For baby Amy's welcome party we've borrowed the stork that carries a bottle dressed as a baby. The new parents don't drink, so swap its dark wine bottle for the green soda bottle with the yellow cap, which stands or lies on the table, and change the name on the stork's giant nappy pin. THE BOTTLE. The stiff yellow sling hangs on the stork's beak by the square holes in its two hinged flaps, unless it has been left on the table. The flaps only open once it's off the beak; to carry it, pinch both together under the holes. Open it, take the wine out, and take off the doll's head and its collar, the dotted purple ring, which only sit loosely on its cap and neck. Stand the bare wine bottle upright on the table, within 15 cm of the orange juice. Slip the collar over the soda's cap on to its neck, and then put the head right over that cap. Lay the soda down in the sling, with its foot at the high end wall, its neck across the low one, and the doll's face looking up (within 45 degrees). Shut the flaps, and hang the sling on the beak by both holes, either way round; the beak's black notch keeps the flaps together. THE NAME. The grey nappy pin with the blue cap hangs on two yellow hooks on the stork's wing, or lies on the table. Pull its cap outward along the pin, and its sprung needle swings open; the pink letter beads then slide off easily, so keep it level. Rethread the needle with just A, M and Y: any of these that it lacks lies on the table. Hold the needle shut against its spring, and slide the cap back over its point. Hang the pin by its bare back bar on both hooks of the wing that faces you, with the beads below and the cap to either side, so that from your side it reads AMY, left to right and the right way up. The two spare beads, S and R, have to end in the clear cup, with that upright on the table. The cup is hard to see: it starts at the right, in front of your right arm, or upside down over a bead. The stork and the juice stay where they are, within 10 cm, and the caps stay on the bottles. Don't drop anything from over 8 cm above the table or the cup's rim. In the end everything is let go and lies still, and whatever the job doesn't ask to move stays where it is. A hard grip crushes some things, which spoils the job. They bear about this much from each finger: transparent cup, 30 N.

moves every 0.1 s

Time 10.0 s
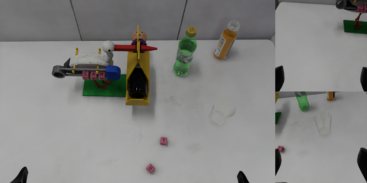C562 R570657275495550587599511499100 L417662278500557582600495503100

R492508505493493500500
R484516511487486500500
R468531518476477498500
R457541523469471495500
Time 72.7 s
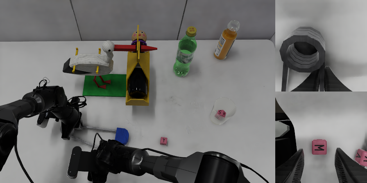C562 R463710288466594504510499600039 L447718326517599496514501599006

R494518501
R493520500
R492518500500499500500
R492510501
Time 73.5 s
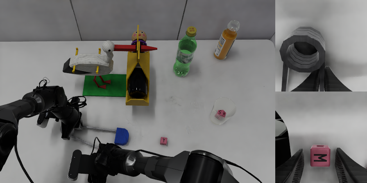C562 R462719288468595503509500600039 L447718326517599496514501599006

R495497501
R495497501501499501471
R496497501500500501471
R497497501500500501483
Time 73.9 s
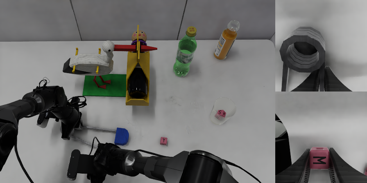C562 R461718288467594504509499600022 L447718326517599496514501599006

R499499501500500500489
R500499500500500500489
R501500500500500500489
R502491500
R503482500
R527484506499507498490
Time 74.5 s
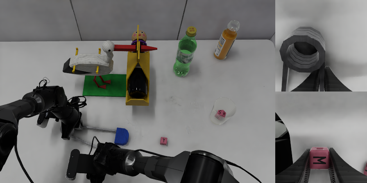C562 R461716288466594504509499600022 L447718326517599496514501599006

R550487513499513496490
R557496531499521498490
R553503548501526501490
R530506540502520503490
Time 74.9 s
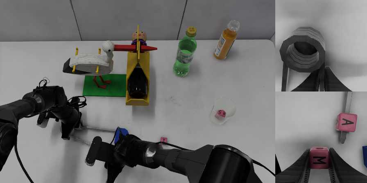C562 R477715297470595509531501595022 L447718326517599496514501599006

R511507525502511503490
R501506511502504502490
R499507504
R500506501
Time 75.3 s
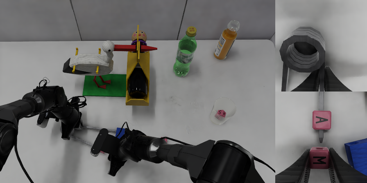C562 R478717301468594513537500593022 L447718326517599496514501599006

R501504500
R501502501
R502501501
R502501501
R501501501
hold
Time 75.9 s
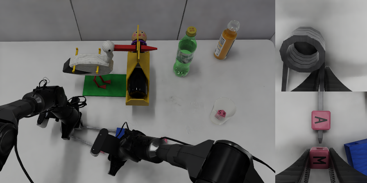C562 R478717302468594513537499593021 L447718326517599496514501599006

R502502500
R501501499
R501501499
R502502499
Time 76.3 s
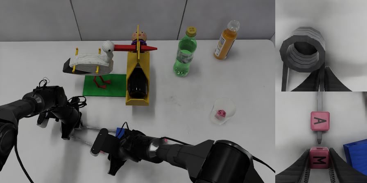C562 R478717302468594514537499593021 L447718326517599496514501599006

R502502499
hold
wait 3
R498501501
R497501502500500501490
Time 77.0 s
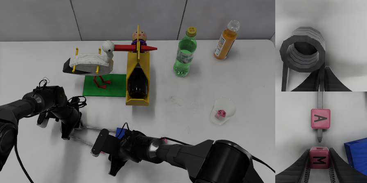C562 R478718302469594513537499593021 L447718326517599496514501599006

R492500503
R488498505
R485497506
R484496507
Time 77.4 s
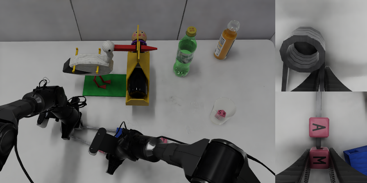C562 R475718303468594514537499593021 L447718326517599496514501599006

R483496506
R482496507
R483497506
R485497506
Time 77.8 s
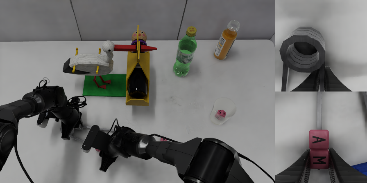C562 R470718305467593514537499593021 L447718326517599496514501599006

R489497504
R493497503
R496497502
R498497501
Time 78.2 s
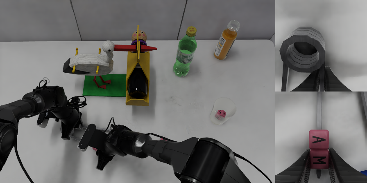C562 R468718306467594514537499593021 L447718326517599496514501599006

R498497501500500500514
R498497501500500500511
R499497501500500500507
R499498500
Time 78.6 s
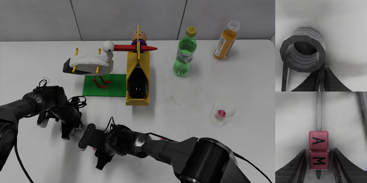C562 R468718306467593514537499593032 L447718326517599496514501599006

hold
hold
hold
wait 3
R507480497
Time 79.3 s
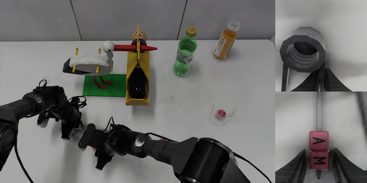C562 R468718306468594513537499593032 L447718326517599496514501599006

R514460495
R526463498500498500500
R534476502500497499500
R551491507499494498500
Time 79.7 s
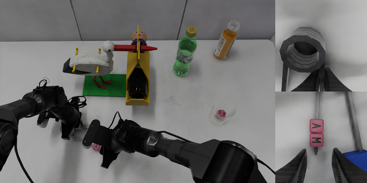C562 R473707306467593514535498594032 L447718326517599496514501599006

R564496510498492498500
R571498512498491499500
R571499512499491500500
R570504511500491500508
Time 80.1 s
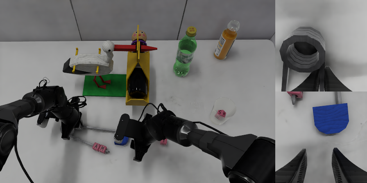C562 R497706310468594508525500597033 L447718326517599496514501599006

R569508510501491500508
R559510508501492500500
R550510506502494501500
R534507504502496501500
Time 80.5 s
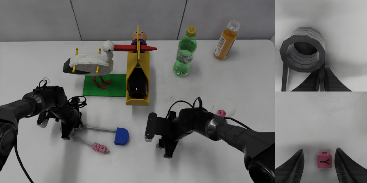C562 R516709312468595504515501599039 L447718326517599496514501599006

R524505503502498501500
R513502502
R507500501
R503499501
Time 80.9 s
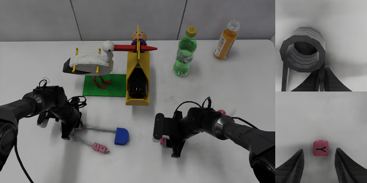C562 R520710312468594504513500599039 L447718326517599496514501599006

R502499500
R502500500
R502500500
R502500501
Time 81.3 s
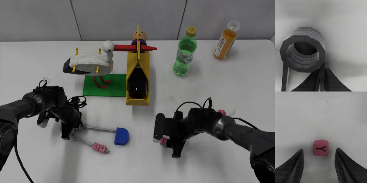C562 R521710312467594505514500599039 L447718326517599496514501599006

hold
hold
hold
hold
R497508500
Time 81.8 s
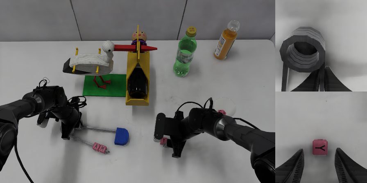C562 R521710313467594505515500599039 L447718326517599496514501599006

R494516501
R493520501
R493521499
R494517498
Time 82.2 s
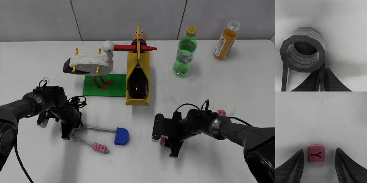C562 R520714314466594507516498599039 L447718326517599496514501599006

R495513498
R497509497
R498507497
R498505497
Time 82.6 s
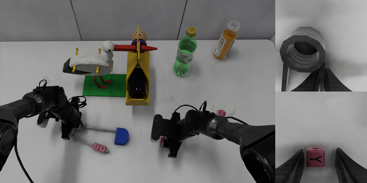C562 R519716314466594507516498599039 L447718326517599496514501599006

R498505496
R498505496499499500471
R498505496499499500471
R499504497499499499483
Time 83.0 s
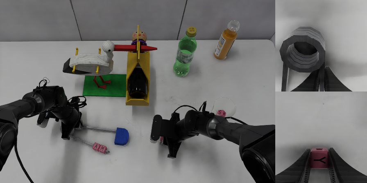C562 R518716314466594507516498599021 L447718326517599496514501599006

R500504497499499499489
R501503498499500499489
R501503498499500499489
R500495498
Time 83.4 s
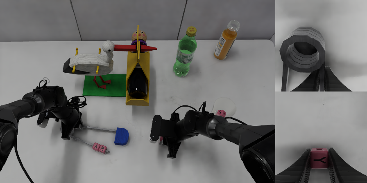C562 R518716314466594507516498599021 L447718326517599496514501599006

R500486498
R484482488498502499490
R466477480498505499490
R448477475499509500490
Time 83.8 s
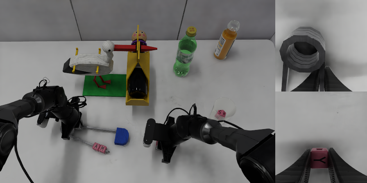C562 R512715308470595504518501598021 L447718326517599496514501599006

R440478474500512501490
R435484479501514502490
R432489484502514503490
R436499495503512504490
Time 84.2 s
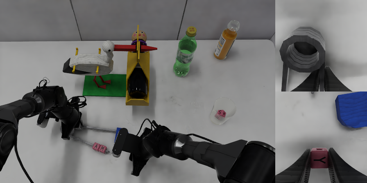C562 R492713299471595508531501595021 L447718326517599496514501599006

R440506505504510505490
R458506510504506505490
R473503512503504505490
R485499510503502504490
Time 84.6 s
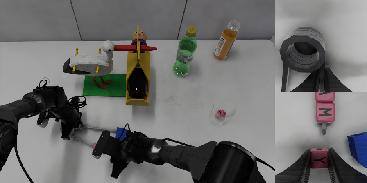C562 R479717300469594512536500593021 L447718326517599496514501599006

R491500508502501502490
R495500506
R497500505
R498500504
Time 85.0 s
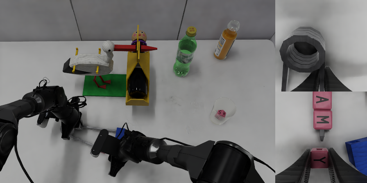C562 R478717301469594513537499593021 L447718326517599496514501599006

R498500504
R499500504
R499500504
R499500503
hold
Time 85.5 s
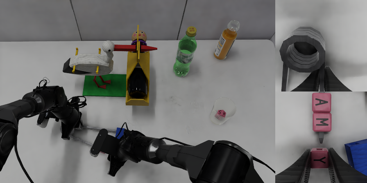C562 R477717302468594514537499593021 L447718326517599496514501599006

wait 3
R499499501
R498497503
R495497504
R492498505
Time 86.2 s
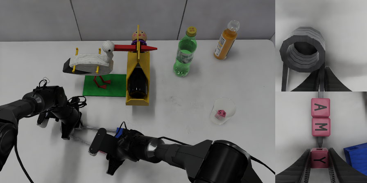C562 R476717303468594514537499593021 L447718326517599496514501599006

R490498505
R489497504
R487497504
R484497506
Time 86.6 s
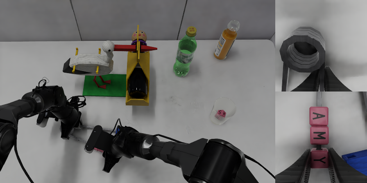C562 R474717304469594513537499593021 L447718326517599497515501599006

R482497507
R483497506
R491497503
R495497501
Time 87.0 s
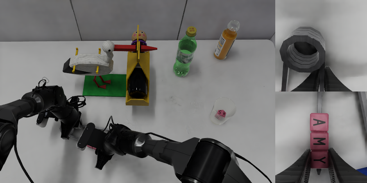C562 R467717306468594514537499593021 L447718326517599497514501599006

R498498500
R499498500
R500498499499500500514
R500498499499500500511
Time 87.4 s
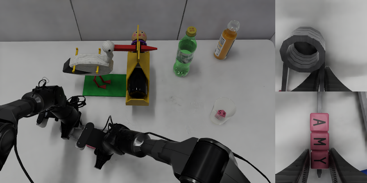C562 R467718306469594514537499593028 L447718326517599497513501599006

R500497499499500500507
R499493499
R498491500
R498492500
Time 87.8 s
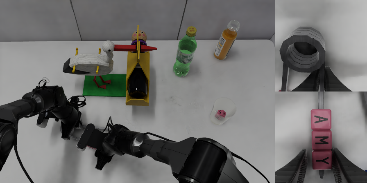C562 R468719306470595513537499593032 L447718326517599497512501599006

R498492501
R498493501
R498495501
R499498501
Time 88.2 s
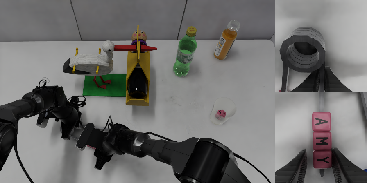C562 R467717306469594513537500593032 L447718326517599497512501599006

hold
hold
hold
hold
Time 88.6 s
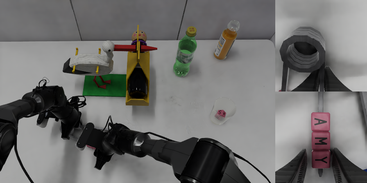C562 R467717306469594513537500593032 L447718326517599497514501599006

hold
R503490499 L500499500500500500514
R507480497 L500498500500500500513
R510472496 L497483500500500500509
R512472494 L494468501
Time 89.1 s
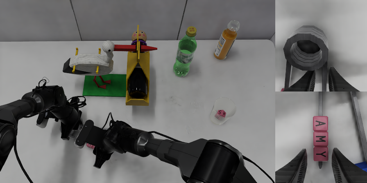C562 R468709306467593514537499593032 L447717325517598495514502599017

R527489509500492498514 L494471503
R541504525500485497514 L495481505
R544512531500482497525 L487493496502498500540
R540513528500483497519 L480498487501496500540
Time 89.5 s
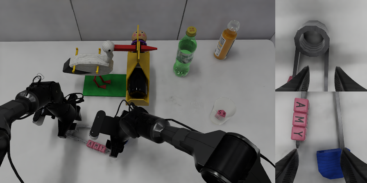C562 R478707314466594510524499597058 L446711324517598495515503599042

R527510517500487498516 L482499489501497500533
R519509509500491498508 L489499495501498500514
R512508501499495498500 L495498502502498500505
R508508497498498498500 L498498503
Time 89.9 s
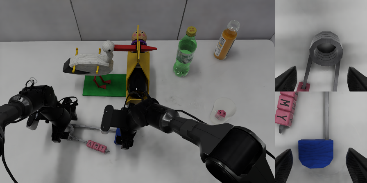C562 R483707318465593508514497599069 L442711321517598494514504599065

R506508496498499498500 L497498503
R505507496498500498500 L497498503
R505507496498500498500 L498498502
R505507496498500498500
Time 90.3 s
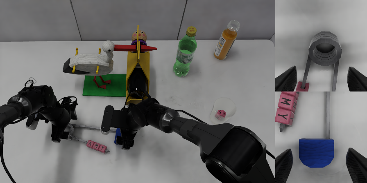C562 R483708318465594507513497599069 L442711322517598495513502599066

R504506497
R503505498
R502504499
R501503499
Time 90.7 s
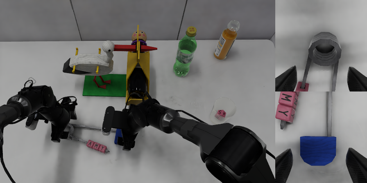C562 R484708318466594506513498599069 L442711322517598496513502599066

R500502499
hold
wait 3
L501505500
L501511500
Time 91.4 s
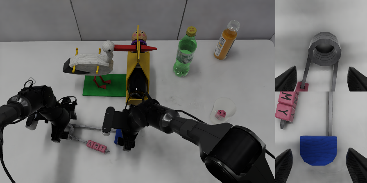C562 R484709317466594506513499599069 L442711322517598496513502599066

L502515500
L502518499500501500500
L502518499
L503518499
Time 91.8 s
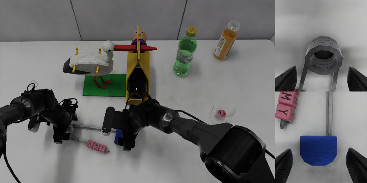C562 R484709317466594506513499599069 L442715322517598497511501599066

L503513499
L502509498
L502505498500503500500
L502504498499503500500
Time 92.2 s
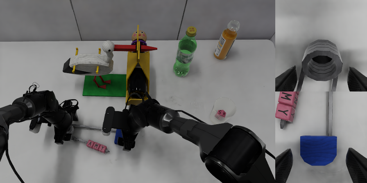C562 R484709317466594506513499599069 L442718322518598498510500599066

L502504498499503500500
L502503497
L502502499
L502501499
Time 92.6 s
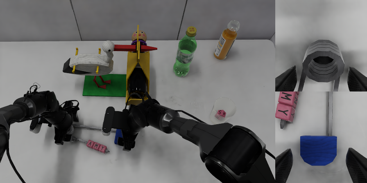C562 R484709317466594506513499599069 L442718322517598497512501599066

L501501500500501500464
L501501500500500500464
L500500500500500500478
L500500499500500500489
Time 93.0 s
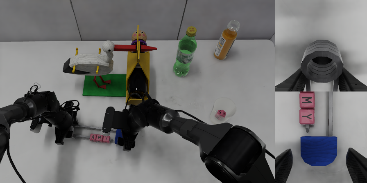C562 R484709317466594506513499599069 L443718322517598497513500599042

L500500499500500500489
L500500499500500500489
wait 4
R497510501
R494519501
R492522502
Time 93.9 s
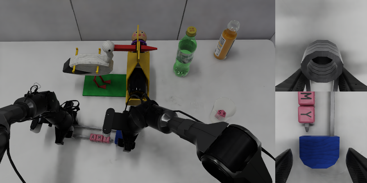C562 R484713317468595505513500599069 L443718322517598498513500599042

R490518503
R490511503
R491506504
R492501504
